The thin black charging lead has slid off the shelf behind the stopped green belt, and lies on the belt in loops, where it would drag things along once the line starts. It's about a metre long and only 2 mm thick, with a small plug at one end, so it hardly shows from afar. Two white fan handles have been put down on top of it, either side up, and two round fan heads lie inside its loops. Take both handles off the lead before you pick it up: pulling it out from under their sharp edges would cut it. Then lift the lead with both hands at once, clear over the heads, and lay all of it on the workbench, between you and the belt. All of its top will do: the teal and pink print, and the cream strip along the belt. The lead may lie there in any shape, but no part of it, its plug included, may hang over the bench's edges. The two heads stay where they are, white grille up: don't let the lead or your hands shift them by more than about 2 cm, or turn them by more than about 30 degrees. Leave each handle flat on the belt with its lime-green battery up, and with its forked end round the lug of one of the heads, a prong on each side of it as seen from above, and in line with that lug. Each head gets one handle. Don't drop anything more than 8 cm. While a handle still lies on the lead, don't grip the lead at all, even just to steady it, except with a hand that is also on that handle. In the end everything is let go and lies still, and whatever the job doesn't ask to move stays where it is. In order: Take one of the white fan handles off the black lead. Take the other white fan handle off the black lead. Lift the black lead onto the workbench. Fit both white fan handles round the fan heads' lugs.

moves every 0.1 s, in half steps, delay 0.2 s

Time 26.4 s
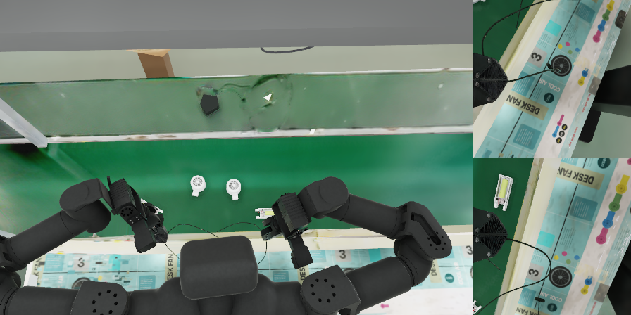C569 R524772281485598491408482465001e614716271 L446772282526592469414507449001e361712251

R493548398486482501500 L503548430479476515500
R496566408490480500500 L495566438487478519500
R498580422494480498500 L489580444493480520500
R503592440498482498500 L484592455499482518500
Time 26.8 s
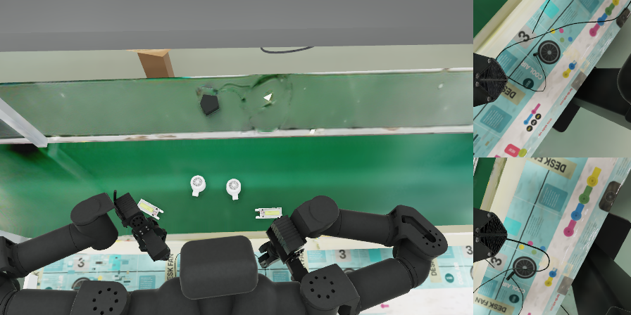C569 R524784261488598482413481454001e614722270 L446784269520591463426489434000e360714248

R506598458502484498500 L480598463505484518500
R511602471506486496500 L478602467507484516500
R509602480508488496500 L478602469509486514500
R511602483508488496500e485558481 L477602473511488515500
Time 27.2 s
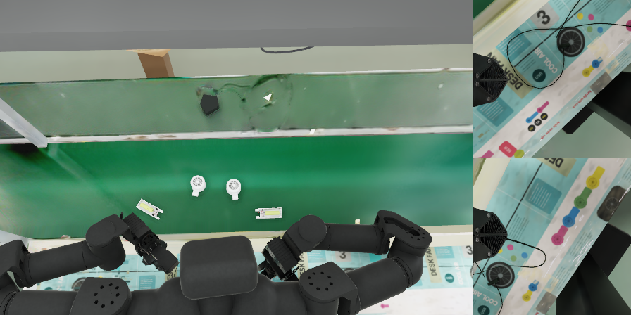C569 R525802257492599487418486445001e612730268 L442802266513595471436486425000e361719247

R511604485508488496500e483558479 L475604473511488515500e512556491
R509602486508488496500 L477604471509486514500e513560487
R509600484508488494500 L476604469509484514500
R507580486506490496500 L481582475509490512500
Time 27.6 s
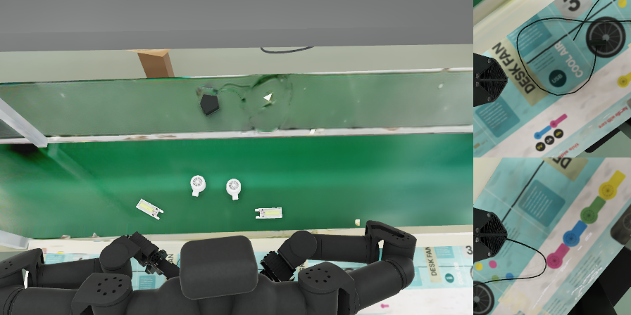C569 R529826257497600498423496436001e609740265 L436826265504599486446490416000e363728246

R503560484502492498500 L485562475504494508500
R502530490 L491532484
R498510490 L497510488
R496502494500500500530 L500502496498500500530
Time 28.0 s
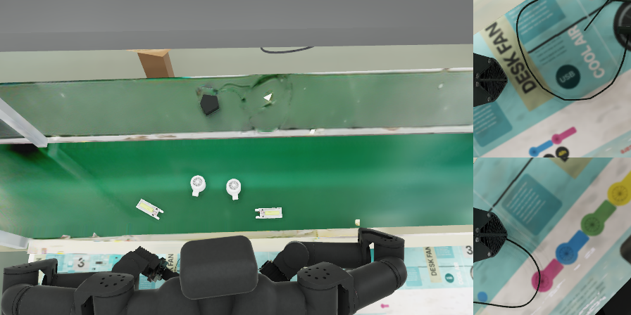C569 R530835256499600500426499433001e607744264 L433836262500600490450491414000e365735245

R496502494500500500530 L500502496498500500530
R494502494498500500523 L500500498500498500524
R494502496498500500508 L500500500500498500509
hold
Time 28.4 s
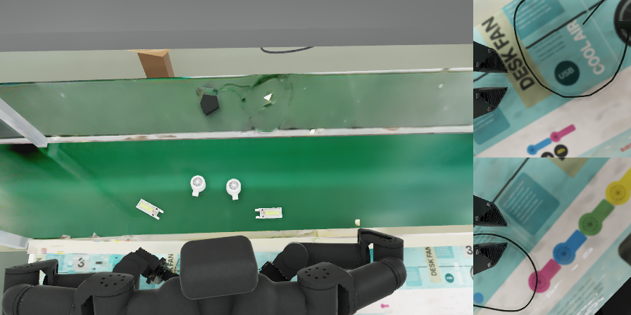C569 R530835255499600500426499433028e607745264 L433836262500599490450491414027e365735245

hold
hold
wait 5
R500474500500500502533 L500476500500500500533
R500448502500502502533 L498452502500500500533
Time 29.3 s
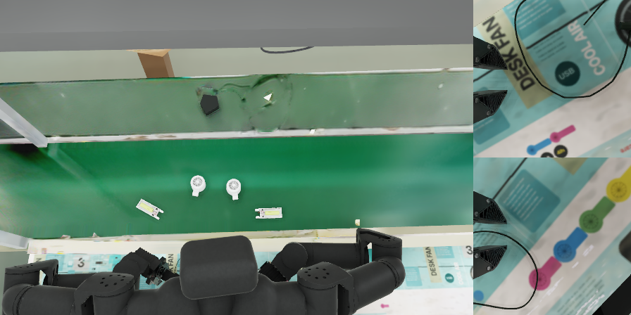C569 R529836255499600500426499433029e607744264 L434836262500599489450491414029e364734245

R506440532502524506524 L490442535500500496524
R507446556500546510508 L481442563500500492509
R515468567499556512500 L471464600504498490500
R515490571499558512500 L467488614504496490500
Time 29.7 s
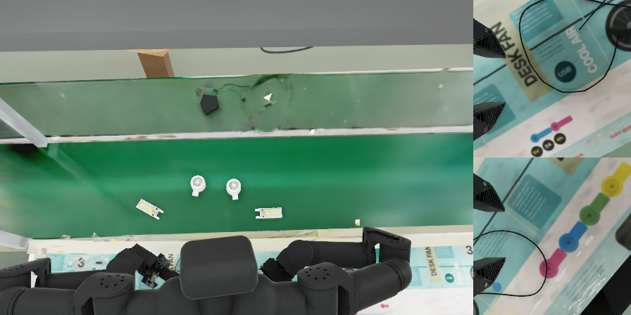C569 R529825258494600498416494446062e611738262 L433826265504599486450490414060e362728244

R519500567496558510500 L458500624504496490500
R519502565492558510500 L460502620501496488500
R521502565490558510500 L456502620502496490500
R521502567490558510500 L462502616502496490500
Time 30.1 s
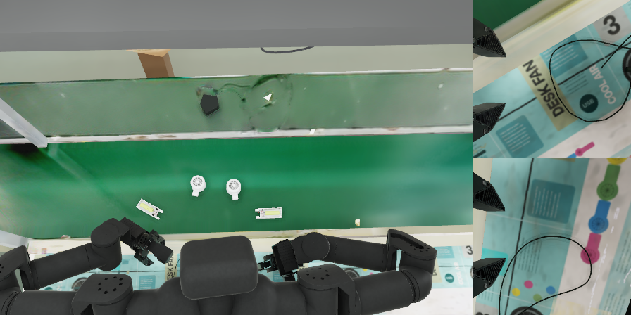C569 R530824272483598498402483487062e617727256 L427825286514598484450493414061e361722247

R519502565488558511500 L461502614499496488500
R519504565488556511500 L461502612499496488500
R519504565486556511500 L461500610500496490500e522540543
R519502563485556511500 L463500604497496488500e528546547
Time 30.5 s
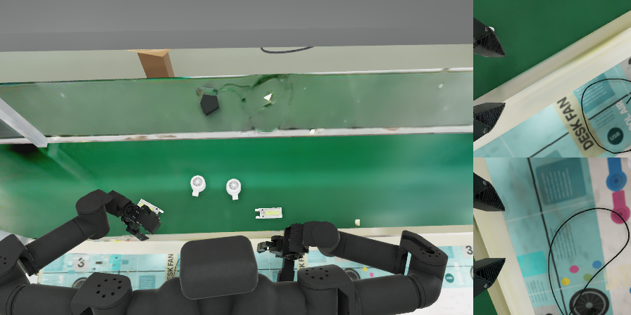C569 R531824285472596498408474530062e619722254 L421825308524596484451498413061e364726254

R517502567483556511500 L472504583497496488500
R517500567481554511500 L473506565498496494500
R513500571483554513500 L486500537
R509498572481552513500 L493498514
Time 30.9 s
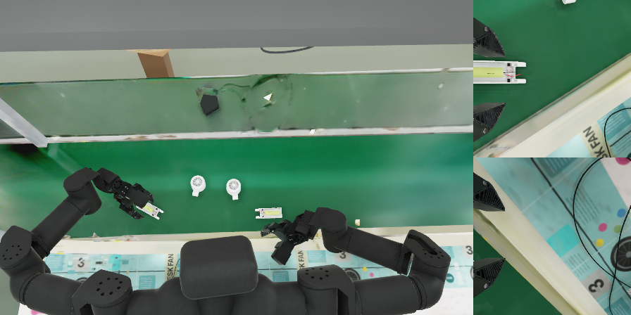C569 R534825298462592497435475572062e619722254 L416826326532593482452500412061e368732262

R509500570479552511500 L496498502
R508498574479552513500e492526508 L496498502
R507498570477550513500e490530508 L496498502
R511502564473550513500
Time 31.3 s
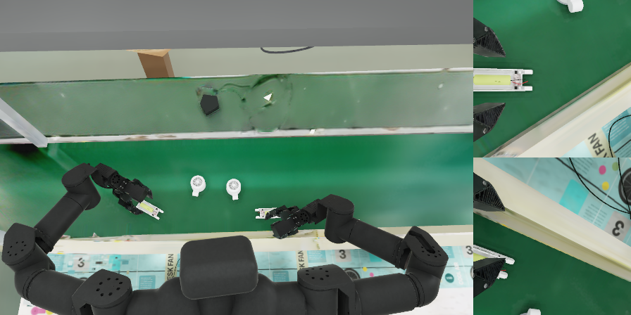C569 R536825312452588498470486594062e618725256 L415826326532593482452500412061e369733264

R507500552479540511500
R506498544484530507500
R501496528492514504500
R501496516
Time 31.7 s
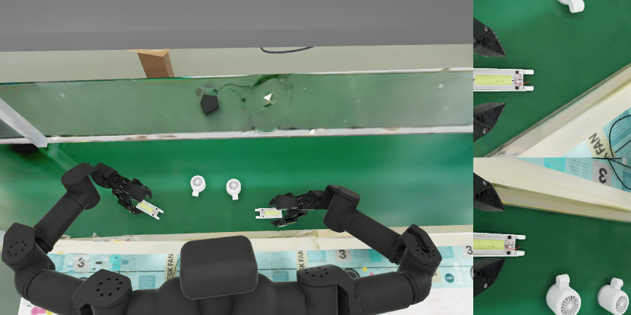C569 R537825320446584498496500600062e616728258 L415825327532593482452500412061e369733264

R500496506
R500496504
R500496504
R500496504
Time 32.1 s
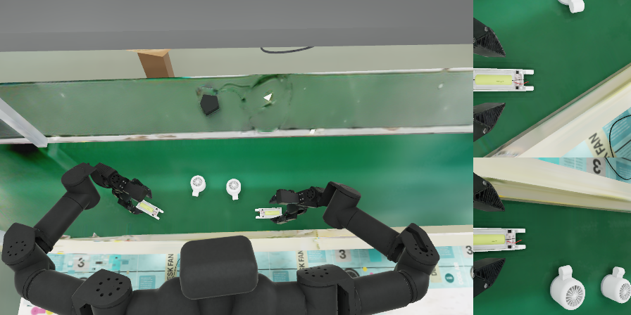C569 R537825321445584498497500600062e616729259 L415825327532593482452500412061e369733264

R500496504
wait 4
R502520500 L500522500
R504540500 L502542500
R502564496 L502560494
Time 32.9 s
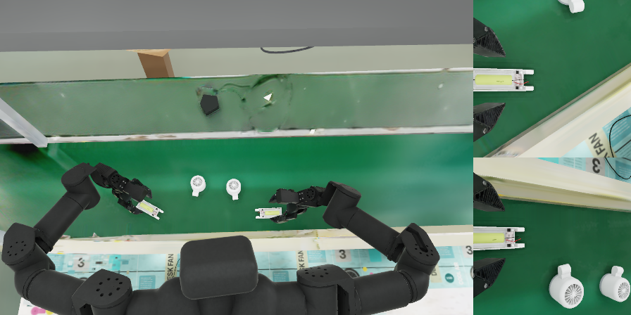C569 R537827323445584499497499600062e615731259 L415828327532593483452500412061e370735265

R500572492 L500568492
R500564492 L498560492
R500552492 L498550494
R498528494 L500528496
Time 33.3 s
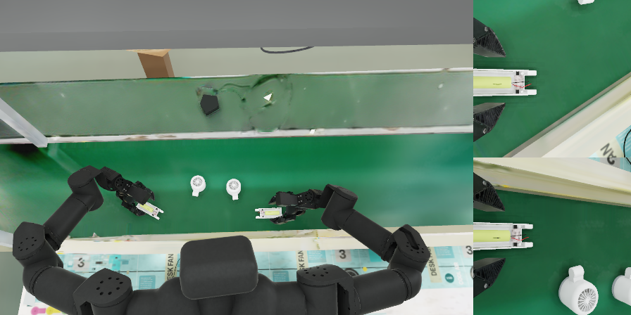C569 R538837322445584499497499600062e613736260 L415838327532593483452500412061e373738267

R498512494 L500510496
R498506496 L500504498
R498506496 L500504498
R498506496 L498504498
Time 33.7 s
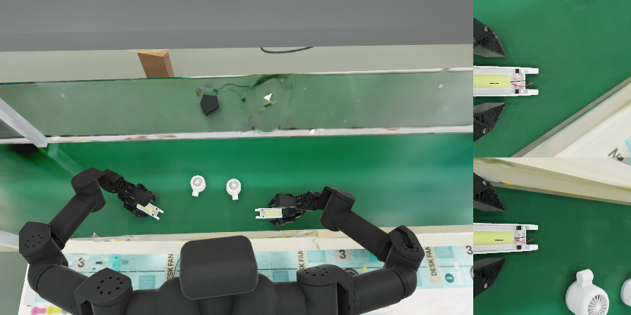C569 R538840322445584499497500600062e612738260 L415841327532593483452500412061e374740268

R498506496 L498504498
R500504498
hold
hold
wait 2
